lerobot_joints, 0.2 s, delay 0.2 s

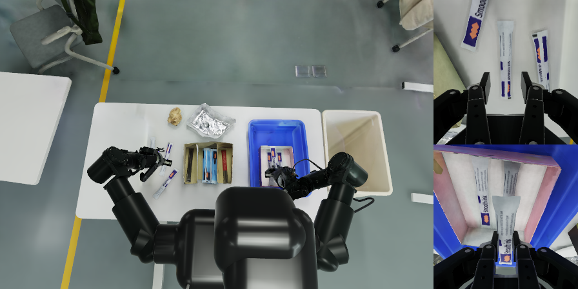R joints 76 -23 -46 103 -51 -28 -39, 319 -204 114, 50 5 -87, -12 99 -2, 20. L joints -75 34 43 -79 49 -12 10, 331 327 88, 17 -2 -98, 18 98 1, 42. Camera 34 57 1351, 30 1 -95, 4 -100 0
{"right_j1.pos": 75.7, "right_j2.pos": -22.7, "right_j3.pos": -45.6, "right_j4.pos": 102.9, "right_j5.pos": -51.1, "right_j6.pos": -28.2, "right_j7.pos": -39.0, "right_grip.pos": 23, "left_j1.pos": -75.2, "left_j2.pos": 34.1, "left_j3.pos": 42.6, "left_j4.pos": -79.3, "left_j5.pos": 49.5, "left_j6.pos": -11.9, "left_j7.pos": 10.2, "left_grip.pos": 48}

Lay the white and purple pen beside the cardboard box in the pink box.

{"right_j1.pos": 73.3, "right_j2.pos": -24.5, "right_j3.pos": -47.2, "right_j4.pos": 100.8, "right_j5.pos": -51.1, "right_j6.pos": -32.3, "right_j7.pos": -36.2, "right_grip.pos": 0, "left_j1.pos": -75.2, "left_j2.pos": 34.0, "left_j3.pos": 42.6, "left_j4.pos": -79.3, "left_j5.pos": 49.5, "left_j6.pos": -11.9, "left_j7.pos": 10.2, "left_grip.pos": 48}
